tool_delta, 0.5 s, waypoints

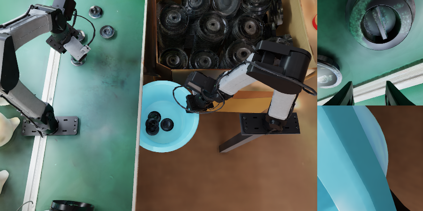R 124 1008 288, -38 92 -12, 89 39 24, 17. L -357 879 510, -20 96 19, -60 3 -80, 35. Camera 924, 0 96 29, 100 0 0

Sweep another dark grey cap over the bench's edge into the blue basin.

R500500500500500500483 L532511520496501500499
